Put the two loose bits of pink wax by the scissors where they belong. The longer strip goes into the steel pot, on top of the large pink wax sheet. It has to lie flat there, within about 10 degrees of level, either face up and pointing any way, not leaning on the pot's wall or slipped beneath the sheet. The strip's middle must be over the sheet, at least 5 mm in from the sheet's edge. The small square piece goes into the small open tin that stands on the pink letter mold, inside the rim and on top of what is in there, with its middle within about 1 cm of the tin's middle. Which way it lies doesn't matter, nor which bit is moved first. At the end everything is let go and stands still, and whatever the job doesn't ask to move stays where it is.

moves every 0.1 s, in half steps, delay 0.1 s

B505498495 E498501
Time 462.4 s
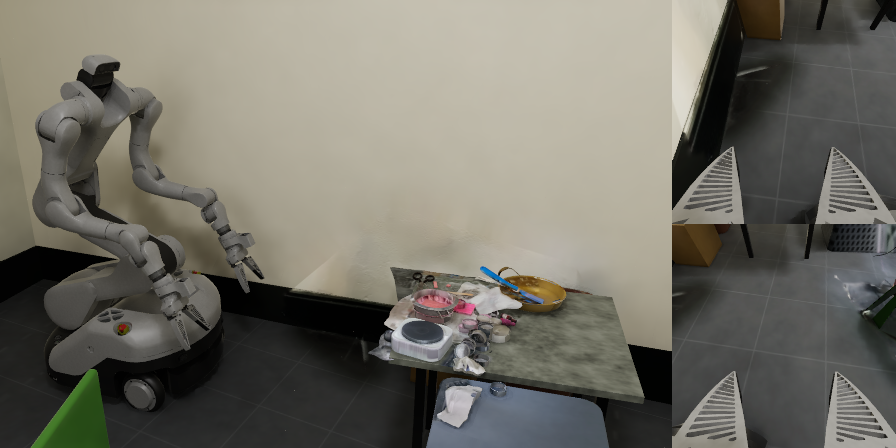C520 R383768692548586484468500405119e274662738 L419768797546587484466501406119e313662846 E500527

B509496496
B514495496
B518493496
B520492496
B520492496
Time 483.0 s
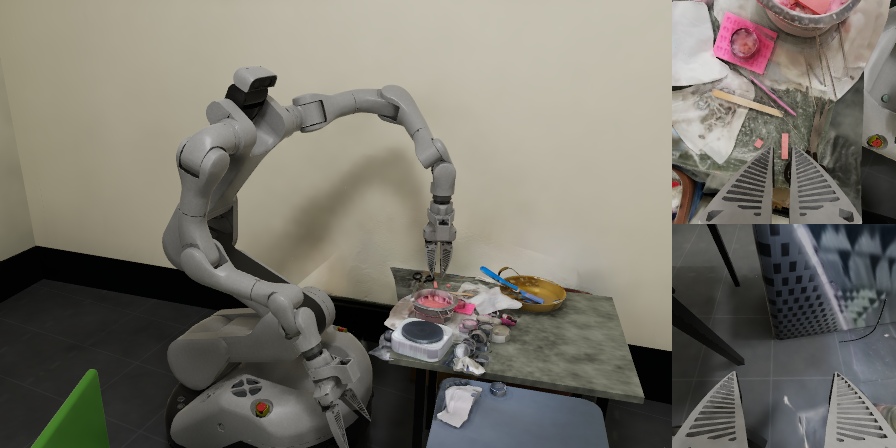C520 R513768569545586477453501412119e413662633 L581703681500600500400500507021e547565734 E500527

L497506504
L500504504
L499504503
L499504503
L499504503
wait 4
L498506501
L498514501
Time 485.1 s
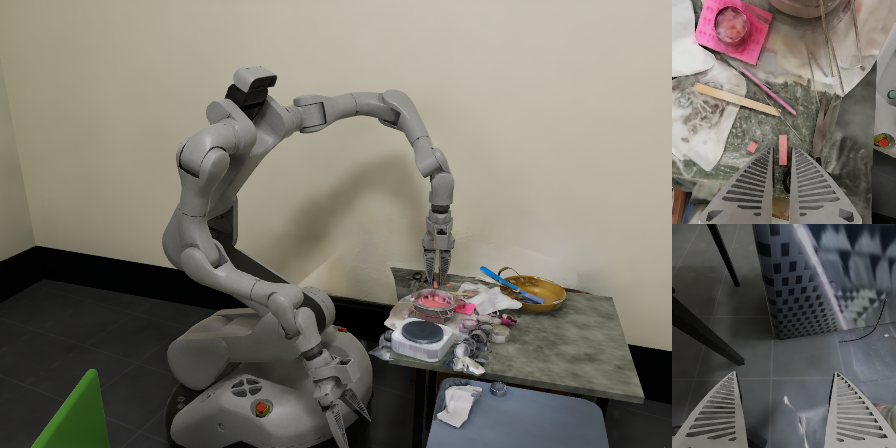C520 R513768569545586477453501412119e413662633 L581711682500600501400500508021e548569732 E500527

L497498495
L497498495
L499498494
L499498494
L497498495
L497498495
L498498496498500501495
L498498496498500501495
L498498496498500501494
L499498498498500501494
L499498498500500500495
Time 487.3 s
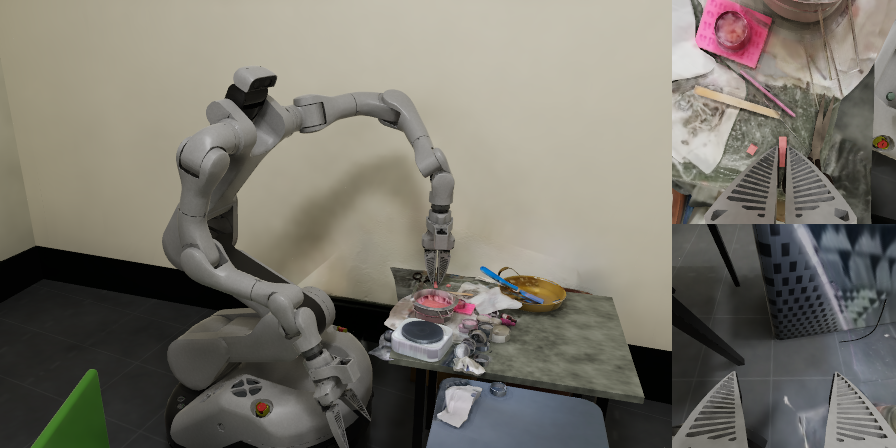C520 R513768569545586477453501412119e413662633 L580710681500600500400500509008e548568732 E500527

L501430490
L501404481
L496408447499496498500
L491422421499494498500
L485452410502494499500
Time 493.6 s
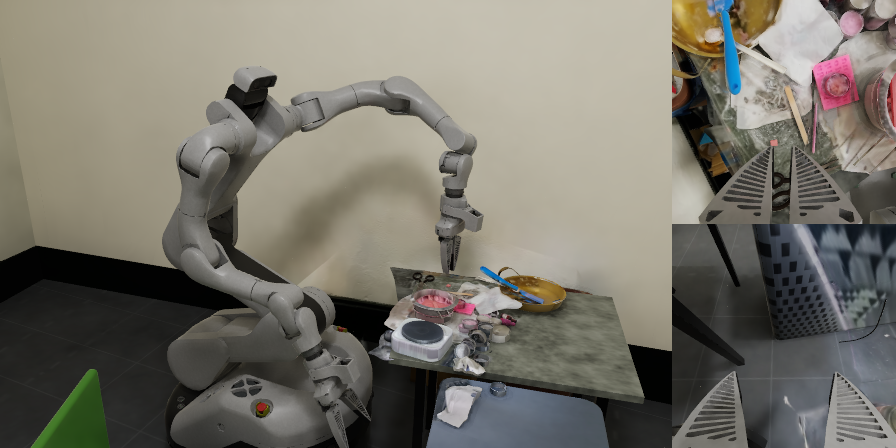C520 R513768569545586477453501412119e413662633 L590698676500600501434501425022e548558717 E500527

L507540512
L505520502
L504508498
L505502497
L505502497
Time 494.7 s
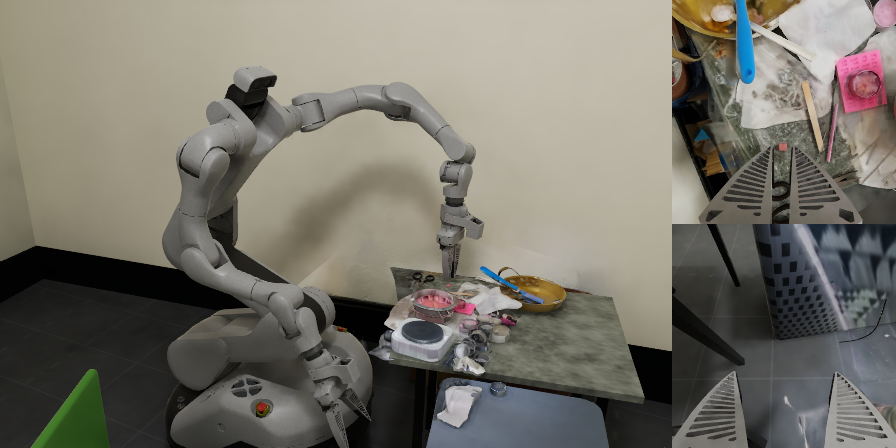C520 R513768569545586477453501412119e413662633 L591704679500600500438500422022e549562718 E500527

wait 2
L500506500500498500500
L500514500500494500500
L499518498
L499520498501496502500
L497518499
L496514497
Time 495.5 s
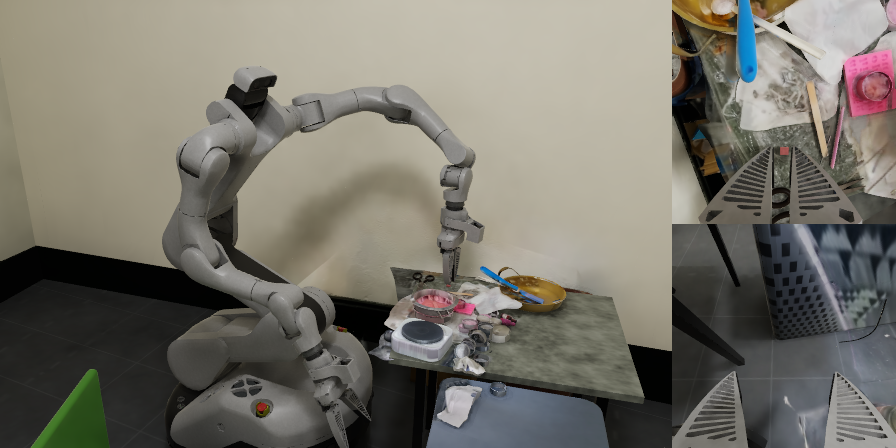C520 R513768569545586477453501412119e413662633 L591708680500600500440501420022e550564717 E500527

L497510495
L498508496
L499504498
L501502497
hold
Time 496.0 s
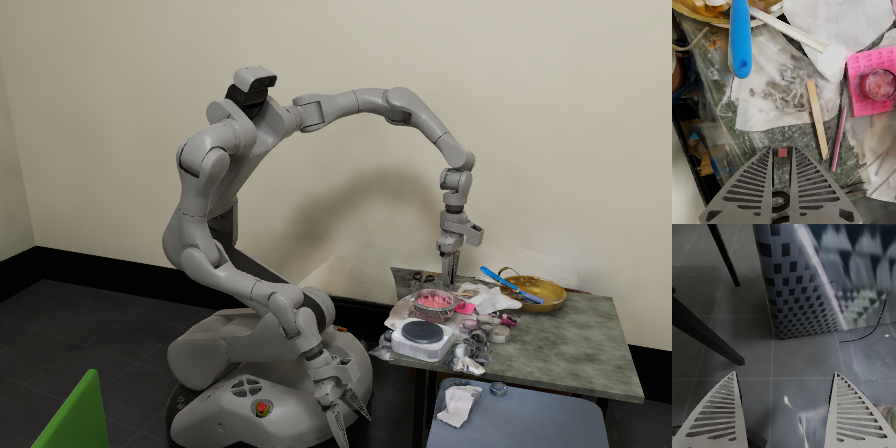C520 R513768569545586477453501412119e413662633 L591710679500600500440500420022e550566716 E500527

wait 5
L500500500
hold
L498504501
L498504501
L500504500500500500495
L500506500500500500495
L500504500499500498494
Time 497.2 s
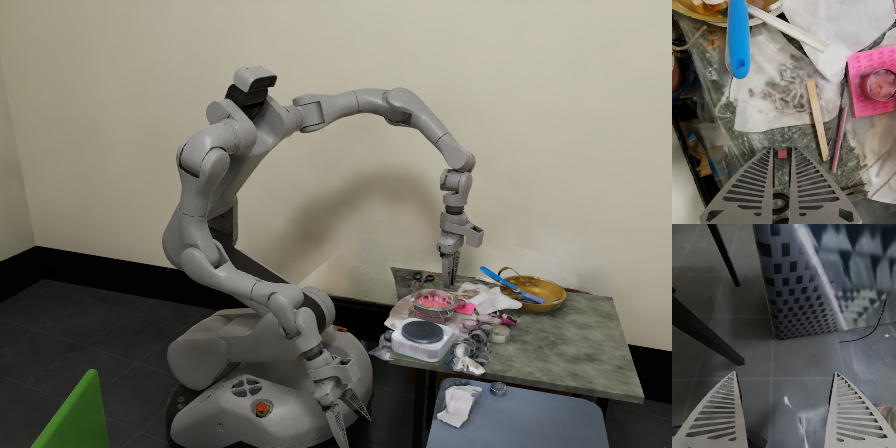C520 R513768569545586477453501412119e413662633 L591711679500600500440500420019e550566716 E500527

L500502500499500498494
L500502500500498500494
L501500502500498500495
L498500501500500500495
L498500501500500500495
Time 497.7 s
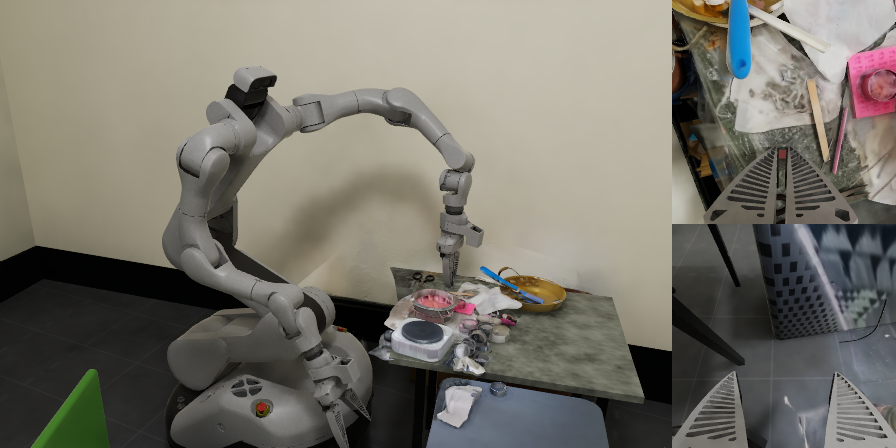C520 R513768569545586477453501412119e413662633 L591711679500600500440500420010e550566716 E500527

L498500501500500500495
L498500501500500500495
L498500501500500500507
hold
hold
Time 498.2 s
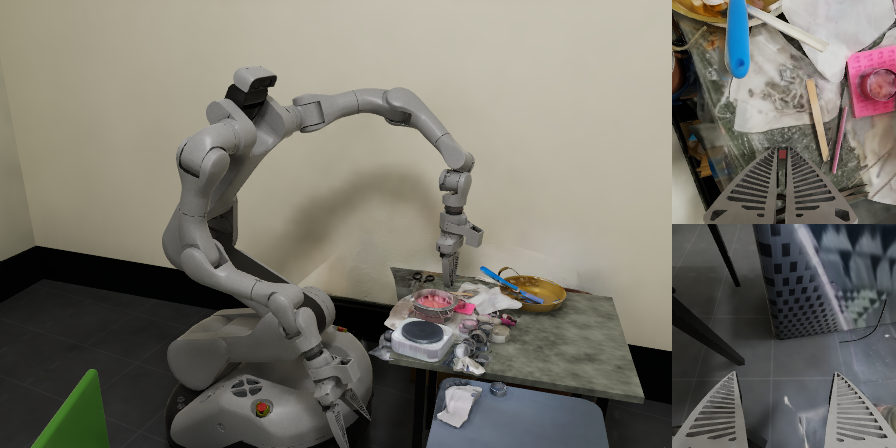C520 R513768569545586477453501412119e413662633 L591711679500600500440500420010e550566716 E500527

L501502502
L500500500
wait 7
L500488500
L500474500
L498450488500504500500
L497430474501510502500
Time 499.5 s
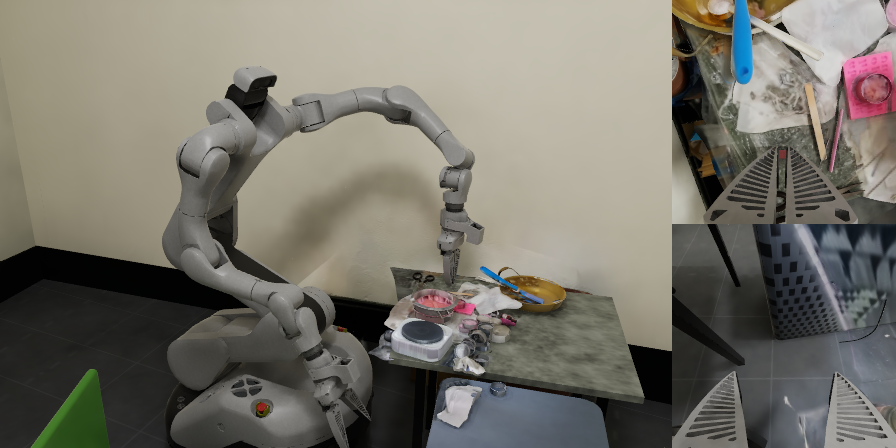C520 R513768569545586477453501412119e413662633 L591707678501600500440500420010e550564716 E500527

L500438445501520502500
L501454422500526500500
L501474418502530499500
L498488417501532502500
L496500416501532502500
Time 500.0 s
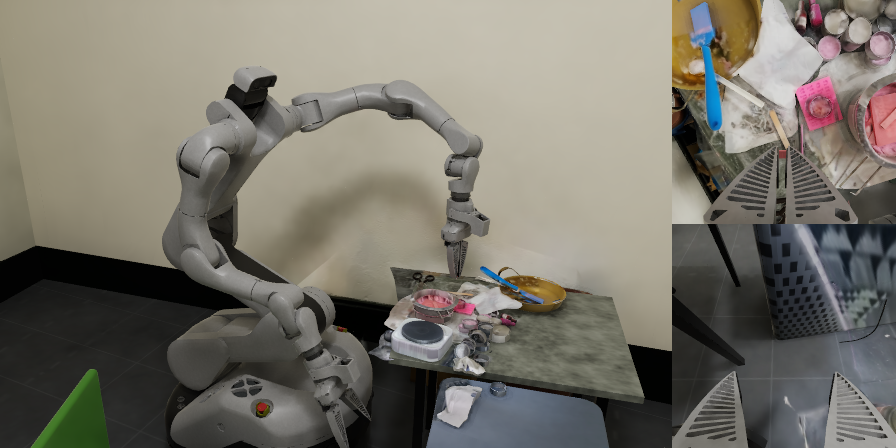C520 R513768569545586477453501412119e413662633 L592695662501600499426500433010e548560705 E500527

L494506417503528501500
L492512427503520501500
L492518439503512501500
L493520463
L492520481e484516458
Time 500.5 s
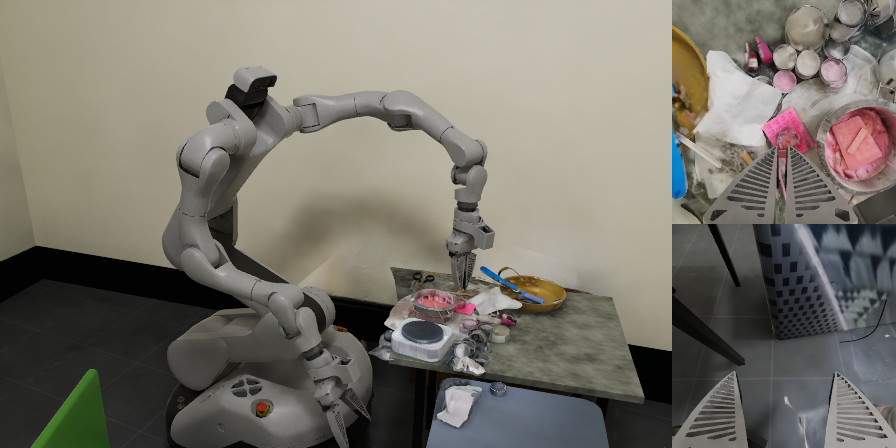C520 R513768569545586477453501412119e413662633 L593697644501600499415500447010e544565687 E500527

L495512496e489506476
L501498490
L501496493
L499498494
L499498494
L500498496
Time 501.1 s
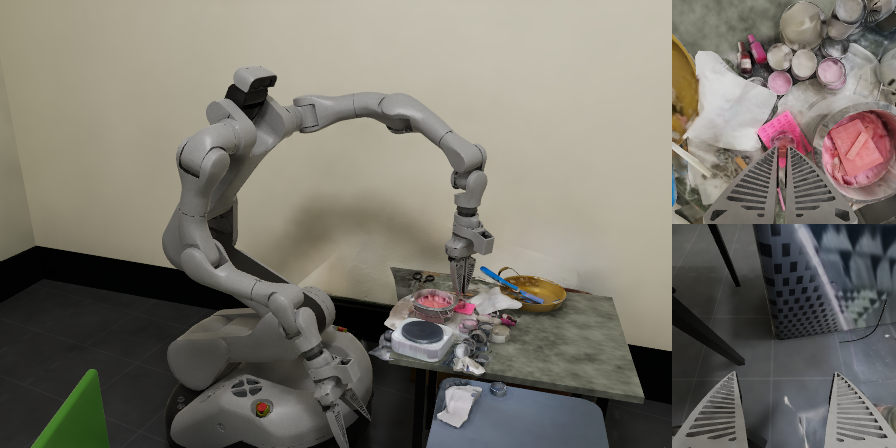C520 R513768569545586477453501412119e413662633 L592699643500600500415500447010e543566682 E500527

hold
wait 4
L498508501
L498516501
L500520500
L502522499
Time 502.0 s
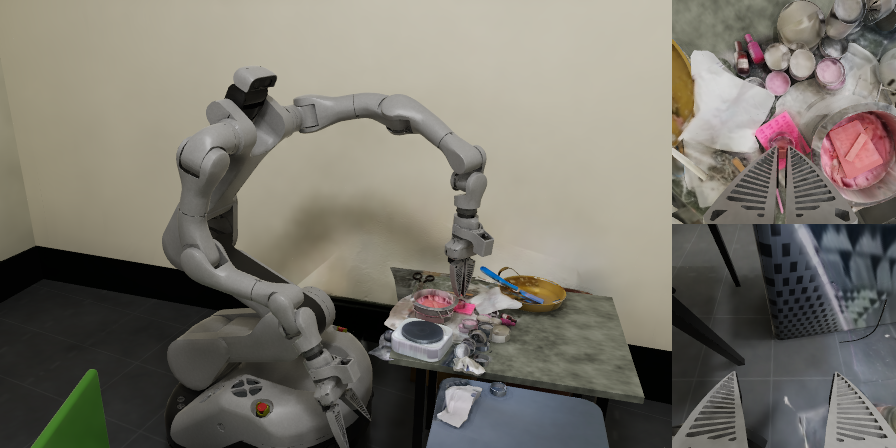C520 R513768569545586477453501412119e413662633 L591701642500600500415500447010e543567682 E500527

L502520499
L501518502
L501514502
L504512503e492504486
L504508503e491502484
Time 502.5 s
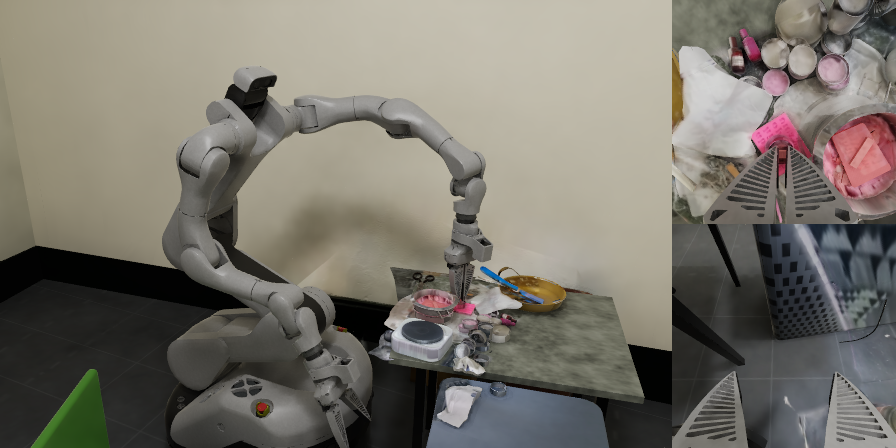C520 R513768569545586477453501412119e413662633 L591705643500600500415500447010e543570681 E500527

L502498492
L500500496498500501509
hold
L504502503
L504502503
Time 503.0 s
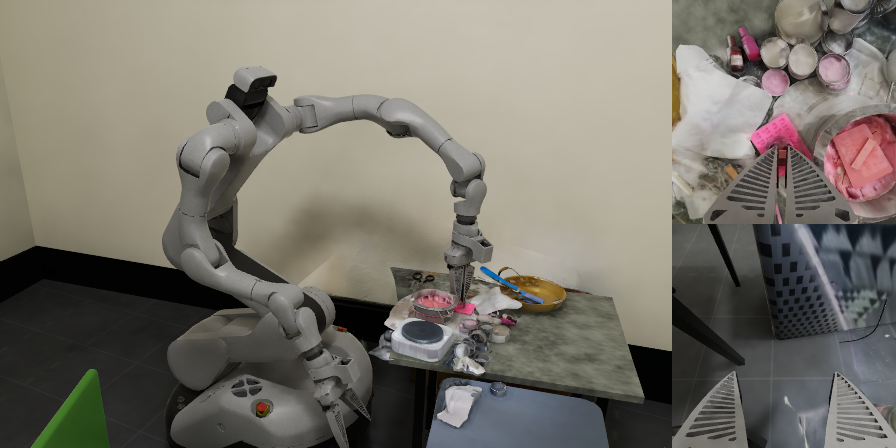C520 R513768569545586477453501412119e413662633 L591705642500600500415499447010e542570679 E500527

hold
L501500502500500500514
L501500502500500500507
hold
hold
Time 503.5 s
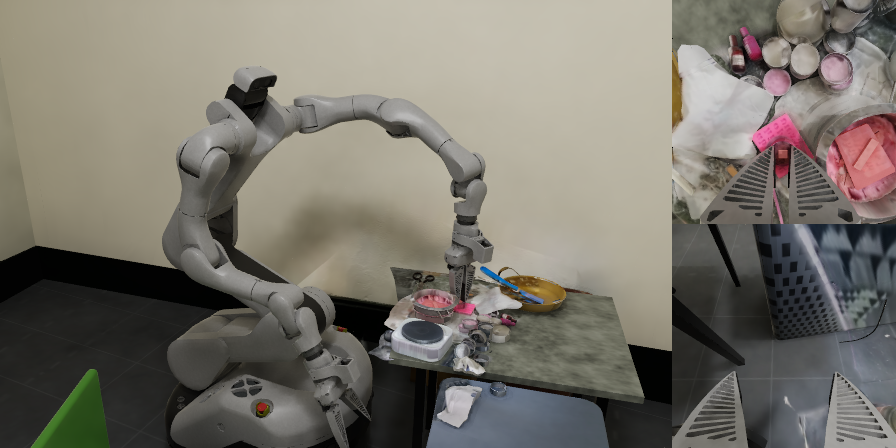C520 R513768569545586477453501412119e413662633 L592706642500600500415500448018e542570679 E500527

hold
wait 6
L500490500
L500480500
L496456502
L489436506
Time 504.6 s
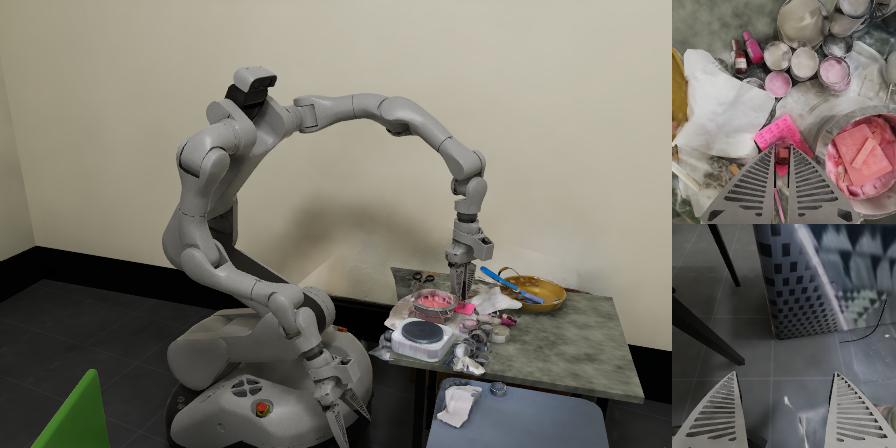C520 R513768569545586477453501412119e413662633 L592703642500600500415500448017e542568680 E500527

L481428510500498500532
L474430514500498500531
L469448519498500501517
L468462520
L474478512e493464520
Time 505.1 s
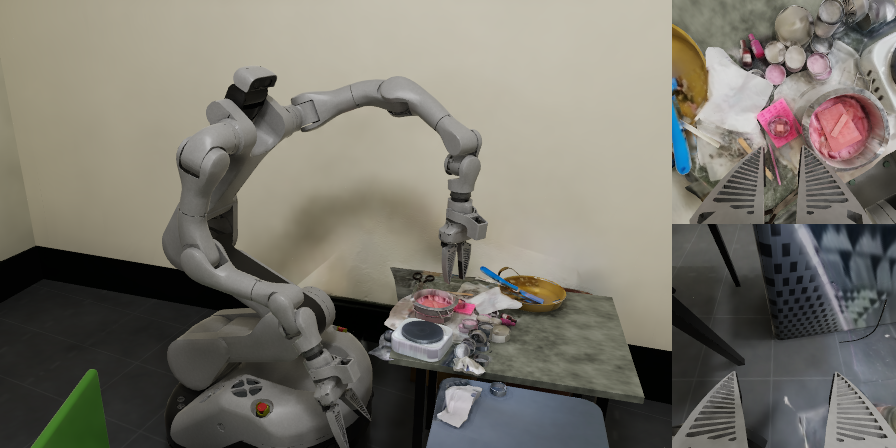C520 R513768569545586477453501412119e413662633 L586689647500600500415500448047e542555688 E500527

L484488509e490476503
L491490496
L494494494
hold
hold
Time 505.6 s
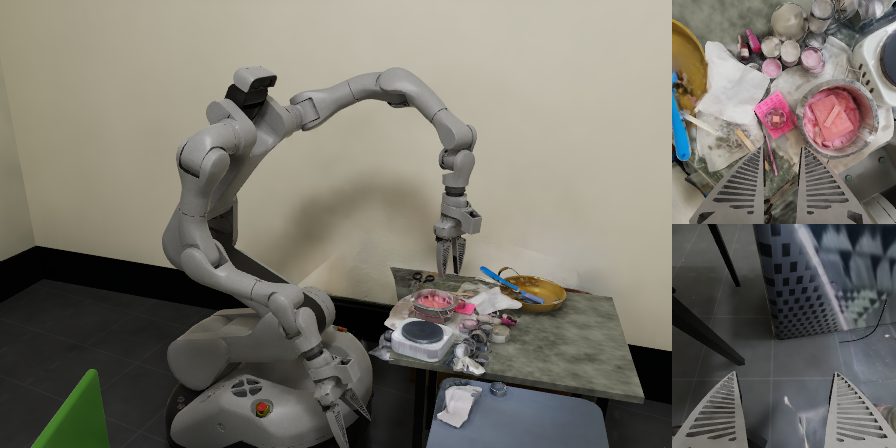C520 R513768569545586477453501412119e413662633 L584687648500600500415500448047e541550691 E500527

hold
hold
hold
hold
hold
hold
